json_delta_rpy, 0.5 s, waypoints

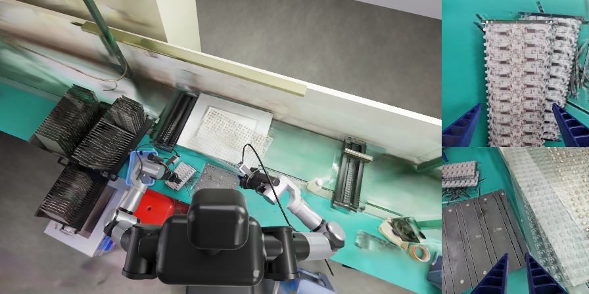R 343 -122 168, 46 54 -70, 77 -64 0, 22. L 360 246 33, 16 -26 -95, -56 -82 13, 87. Camera 20 -39 1330, 38 1 -93, 1 -100 -1

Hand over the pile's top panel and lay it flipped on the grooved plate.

{"right": {"position": {"x": 0.0, "y": -0.1, "z": -0.1}, "grip": 0.22}, "left": {"position": {"x": -0.1, "y": -0.1, "z": -5.2}, "rotation": {"roll": 0.0, "pitch": 0.0, "yaw": -0.1}}}
